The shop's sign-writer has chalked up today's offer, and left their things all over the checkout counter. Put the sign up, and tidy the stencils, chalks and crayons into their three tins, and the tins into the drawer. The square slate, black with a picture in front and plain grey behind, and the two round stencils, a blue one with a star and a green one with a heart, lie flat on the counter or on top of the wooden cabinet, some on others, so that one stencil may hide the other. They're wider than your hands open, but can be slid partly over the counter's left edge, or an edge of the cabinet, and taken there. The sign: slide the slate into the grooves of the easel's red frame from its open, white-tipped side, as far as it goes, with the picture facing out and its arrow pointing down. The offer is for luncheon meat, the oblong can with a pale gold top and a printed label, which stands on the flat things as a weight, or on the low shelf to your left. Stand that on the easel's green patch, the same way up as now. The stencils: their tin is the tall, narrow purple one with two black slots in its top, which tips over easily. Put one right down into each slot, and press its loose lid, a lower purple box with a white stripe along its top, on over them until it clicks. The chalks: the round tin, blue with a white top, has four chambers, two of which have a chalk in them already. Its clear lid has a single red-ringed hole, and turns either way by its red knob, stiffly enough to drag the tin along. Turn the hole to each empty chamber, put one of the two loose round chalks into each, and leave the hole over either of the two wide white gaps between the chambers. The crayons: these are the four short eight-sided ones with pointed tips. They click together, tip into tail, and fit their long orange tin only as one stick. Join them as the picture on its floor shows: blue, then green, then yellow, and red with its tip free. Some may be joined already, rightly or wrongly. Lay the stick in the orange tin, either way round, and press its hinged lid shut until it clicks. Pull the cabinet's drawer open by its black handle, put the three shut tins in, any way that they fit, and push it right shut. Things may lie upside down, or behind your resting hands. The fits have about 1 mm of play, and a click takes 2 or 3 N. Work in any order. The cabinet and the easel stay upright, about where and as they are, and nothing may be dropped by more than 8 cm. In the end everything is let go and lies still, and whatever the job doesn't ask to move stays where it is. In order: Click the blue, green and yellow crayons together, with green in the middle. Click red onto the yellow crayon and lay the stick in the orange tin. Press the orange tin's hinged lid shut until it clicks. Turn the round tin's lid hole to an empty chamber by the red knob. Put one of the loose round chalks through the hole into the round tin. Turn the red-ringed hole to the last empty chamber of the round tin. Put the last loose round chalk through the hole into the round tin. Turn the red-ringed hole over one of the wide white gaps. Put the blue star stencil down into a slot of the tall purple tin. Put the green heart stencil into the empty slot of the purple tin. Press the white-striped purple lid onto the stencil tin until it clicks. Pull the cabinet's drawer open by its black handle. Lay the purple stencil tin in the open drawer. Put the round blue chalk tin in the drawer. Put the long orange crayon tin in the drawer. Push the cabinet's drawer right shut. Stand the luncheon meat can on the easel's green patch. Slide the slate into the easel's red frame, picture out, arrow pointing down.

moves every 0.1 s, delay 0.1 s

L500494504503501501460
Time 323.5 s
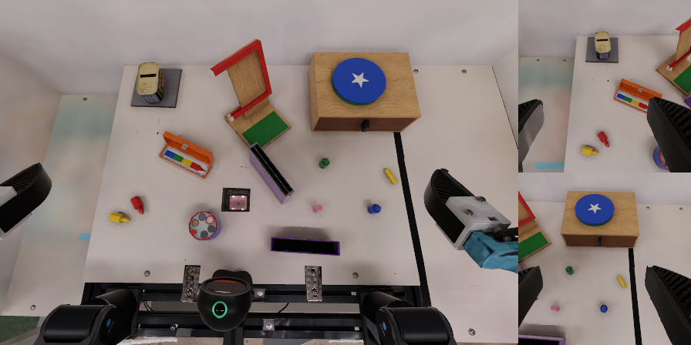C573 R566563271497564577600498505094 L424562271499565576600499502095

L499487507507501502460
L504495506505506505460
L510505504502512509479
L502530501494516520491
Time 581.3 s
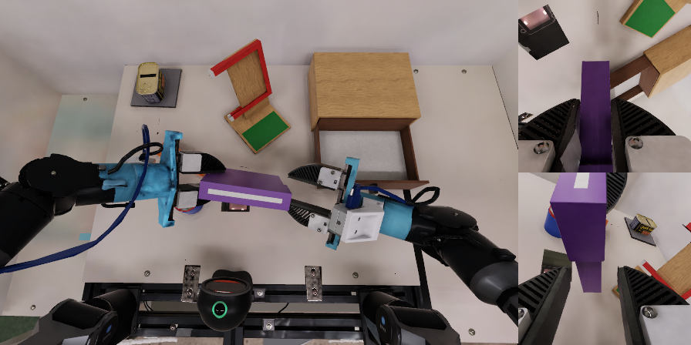C573 R514607275411533531512451587042 L482609282572566522515454588026

R500502497
R500501498
hold
hold
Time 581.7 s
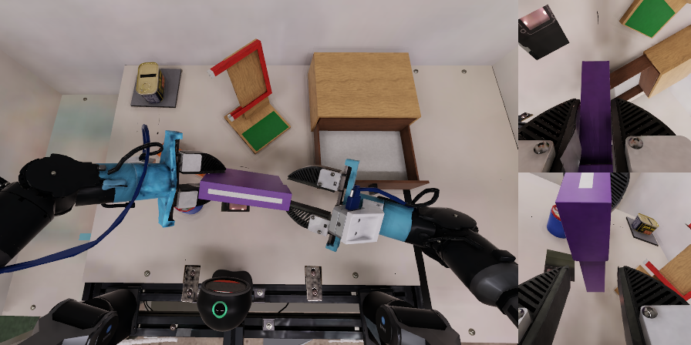C573 R514608275411534531512452587042 L482609282572566522516454588026

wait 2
R509497517503511498500
R518494534506521496500
R540491551506537495500
R558490559504547496500
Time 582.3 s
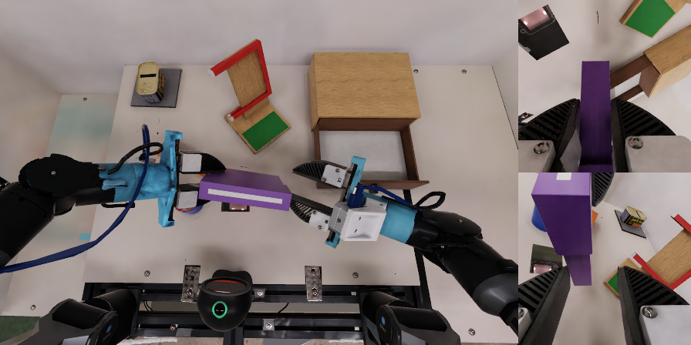C573 R517606280417534543522449583042 L482609282572566522516454588026

R575491551501552499500
R585492540498554501500
R591495521494554505500 L506486503502500501490
R593498506492553508500 L511473506505500502490
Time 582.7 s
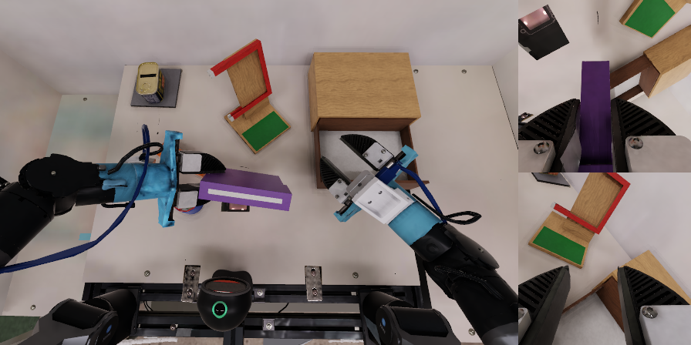C573 R543602297459534585566447553042 L482609282571567522516454587026

R587505486488551513500 L532460514513502504490
R580511472486548518500 L550454520519504506490
R567518459484545523500 L565459526525505508490
R557522451483543528500 L570467532527504508490
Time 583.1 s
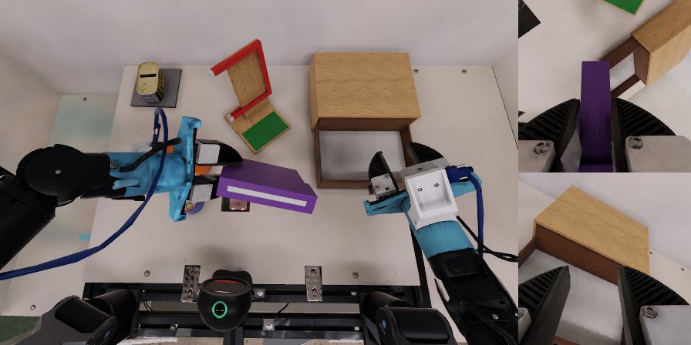C573 R570603291502542591593465514042 L496596285569567527527442577026

R555519450485544529500 L573477535529504509490
R556513451488545528500 L575481536530504509490
R557501459493543522500 L577482537532505508490
R556493465496540516500 L579481537533506507490
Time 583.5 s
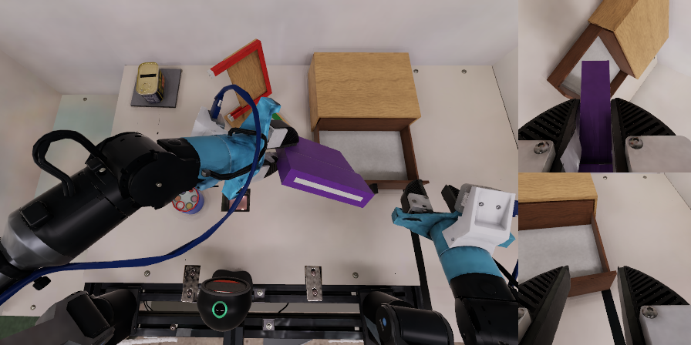C573 R587609277527558577596491473042 L517593293563568539541429558026

R548487475499531509500 L581482536534507507490
R542486482499524505500 L583482534534507506490
R525491491499513503500 L579485531532508505490
R512495497499505502500 L575488527530508504490
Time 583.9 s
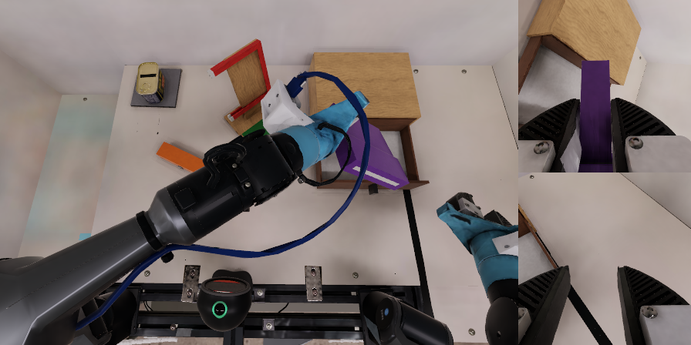C573 R604605269547562563579501439042 L544593306557560556556422526026

R503498500 L560495521525507503490
R500498502 L548501515520506502490
R500497503 L530498508513505500490
R500497503 L518491503509504498490
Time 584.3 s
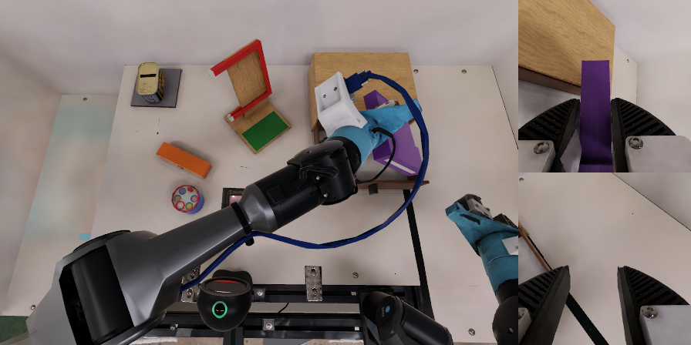C573 R604605269547563562579501439042 L559598313556553563564424508026

R501497501 L512484500506503496490
L511479499506503495490
L511479498505503494490
L510482498504503495490
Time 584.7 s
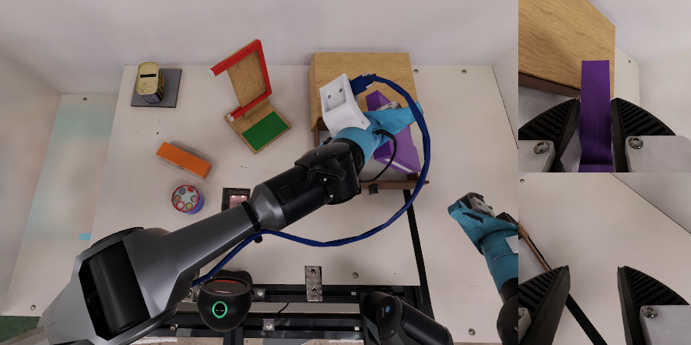C573 R605604269547563562579501439042 L560598313556552564564424506026

L509484497504503496490
L507488498503502497490
L504494499
L501498500
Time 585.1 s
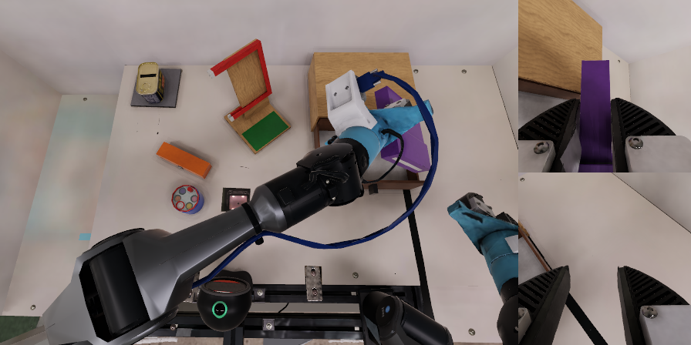C573 R605604269547563562579501439042 L562594313560548564562421501026

hold
hold
hold
L502507500
L506513498500500502490
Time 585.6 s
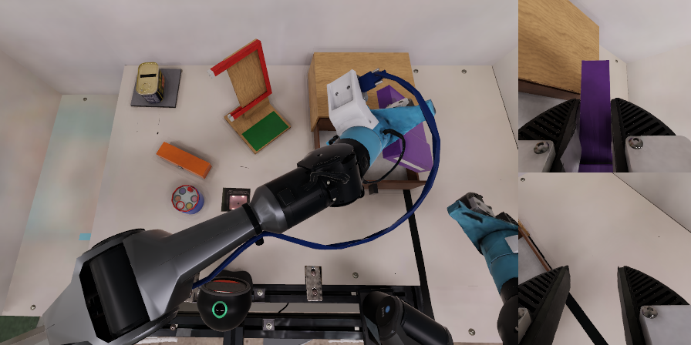C573 R604604269547563562579501439042 L562594313560547565561421501026

L508519498500500503490
L509524498499501504490
L508526498499500505490
L506525500500500505490
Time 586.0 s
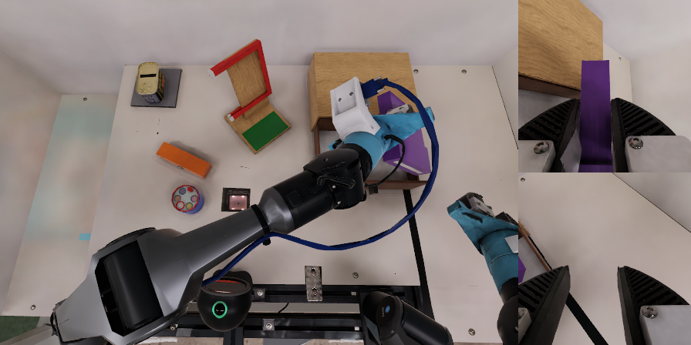C573 R604604269547563562579501439042 L565599313559549564563422501026

L505524500500499505490
L505523500500499505490
L505523501500499505490
L505523500499499505490
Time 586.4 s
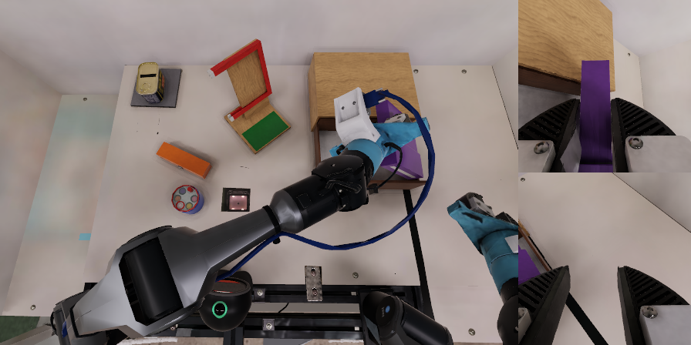C573 R604604269547563562579501439042 L567606312557551564566425501026

L504524500499499506490
L504525501500499506490
L502518500500499505490
L500512499499499503490
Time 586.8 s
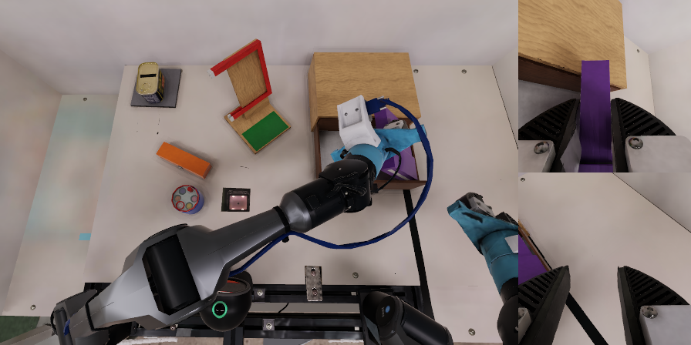C573 R604604269547563562579501439042 L569612313555553565569427501026

L499510498
L499510499
L499510499
L499510499
L499510498
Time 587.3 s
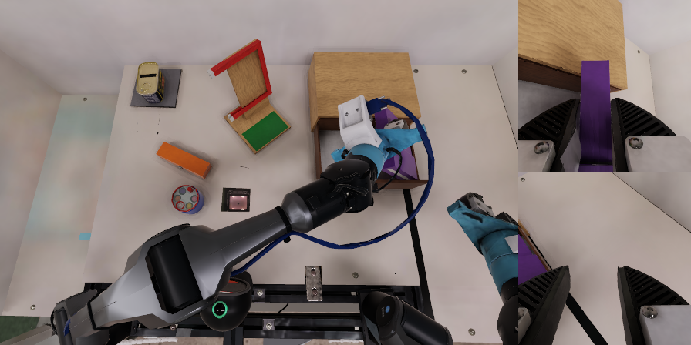C573 R604604269547563562579501439042 L569612313554553565569428501026

L499510499
L499509499
L499509499
L499508499
L499508499
L499508499
L499507499
L499507499
L499507499
L499506499
L499506499
L499506499
L499506499
L499505499
L500505499
L500505499
L497502499
L495500499
L494503498
L495504498
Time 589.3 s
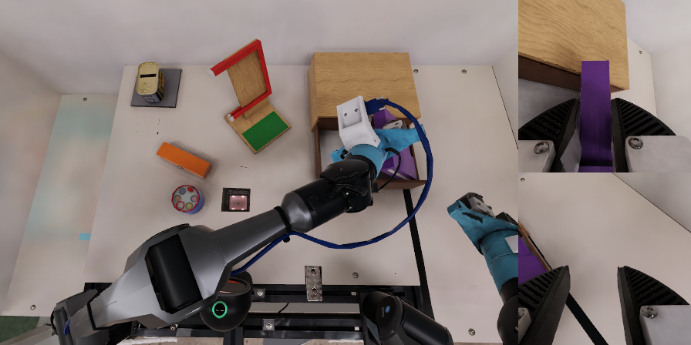C573 R604604269547563562579501439042 L567616312552556564571430503026

L498490500
L499490500
L500489500
L500489500
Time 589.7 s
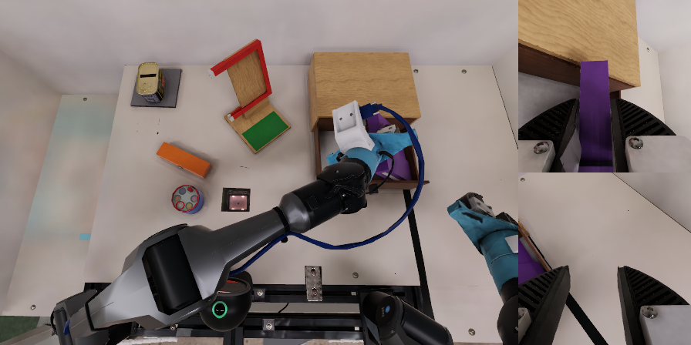C573 R604604269547563562579501439042 L567616312553556564570429504026

L500489500
L500489500
L500490501
L500490500
L500490500
L500491501
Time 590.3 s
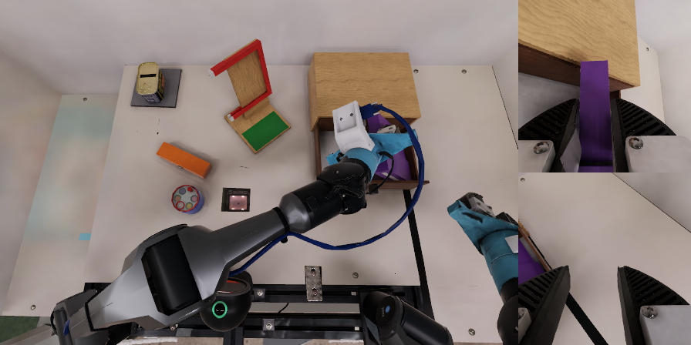C573 R604604269547563562579501439042 L567616312553556564571429503026

L500492501
L499493502
L499493502
L499494502
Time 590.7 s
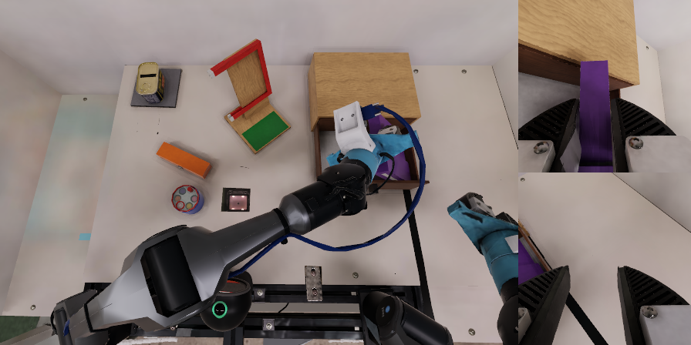C573 R604604269547563562579501439042 L567616312553556564571430502026

L500494503
L500494503
L500494502
L500495502
L500495502
L500495502
L500496502
L500496502
L500496502
L500496502
L501496501
L501496501501501499540
L501497500501501499540
L502498500501501500540
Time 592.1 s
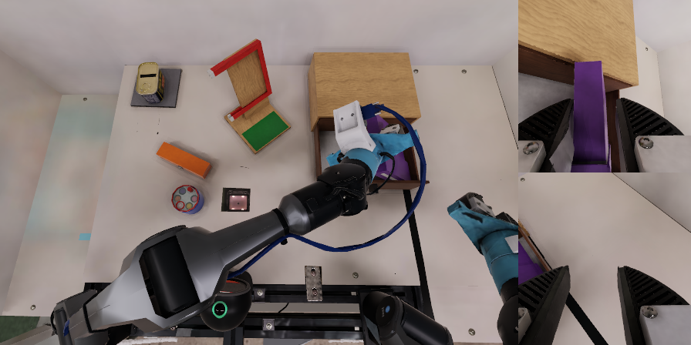C573 R604604269547563562579501439042 L567613312554554564570429502055

L501504499500501501538
L500507499499501501525
L500509499499500502511
L500509498
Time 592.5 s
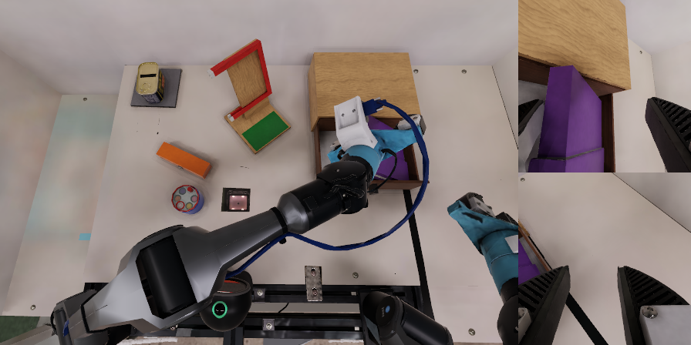C573 R604604269547563562579501439042 L567612313554553565570428501092

L500508498
L500508498
L500507498
L501505498
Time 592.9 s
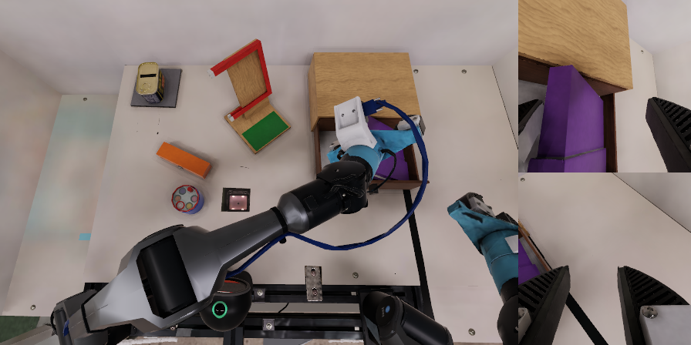C573 R604604269547563562579501439042 L567613313553554565571429501093

L501503498
L501501498
L502498499
L504503495500501501500
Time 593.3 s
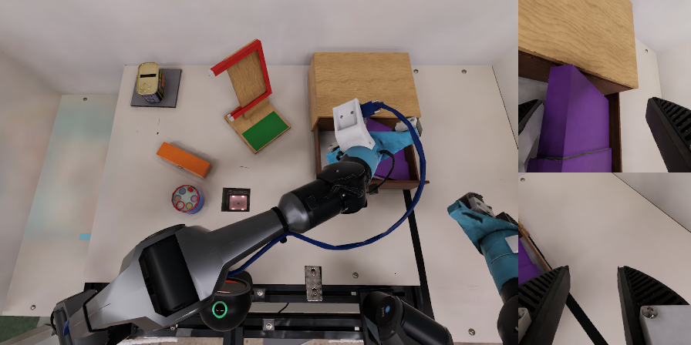C573 R604604269547563562579501439042 L566614313553555565571430502093

L505509492500500503500
L505514492500500505500
L504518492500500506500
L502518497500500506500
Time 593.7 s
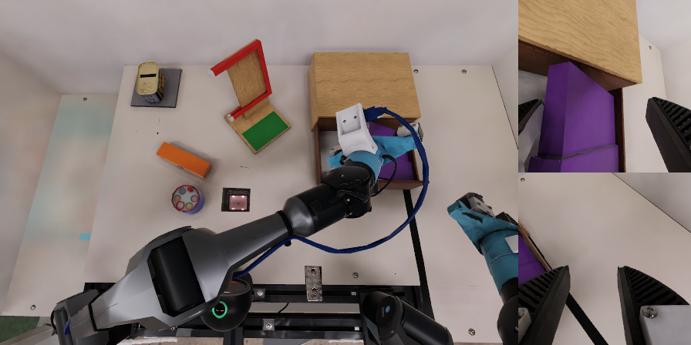C573 R604604269547563562579501439042 L568617311551557565573432502093

L500518501500500506500
L500517503501500505500
L500517504501501505500
L501515504501501505500
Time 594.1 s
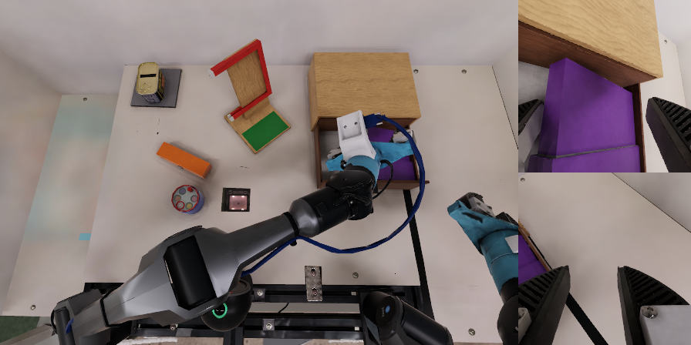C573 R604604269547563562579501439042 L567625311546561564578438503093

L501513506501500506500
L494507505501500504500
L487502503
L489497503
